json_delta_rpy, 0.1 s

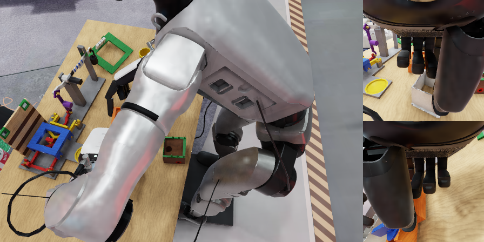R 164 -13 210, -18 78 -60, 98 22 0, 84, tips 10 61 195, -10 204 194, -14 79 131, -32 79 122, -51 87 115. L 121 135 236, -46 -4 -89, 1 100 -6, 98, tips -44 -59 179, -69 -216 175, -50 -79 119, -66 -78 108, -83 -83 96. Camera -54 359 879, 8 -48 -87, -99 -17 0

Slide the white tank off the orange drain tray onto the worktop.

{"right": {"grip": 0.35}, "left": {"position": {"x": -0.2, "y": 0.0, "z": -1.4}, "rotation": {"roll": 0.4, "pitch": -0.2, "yaw": -4.0}, "grip": 0.92}}
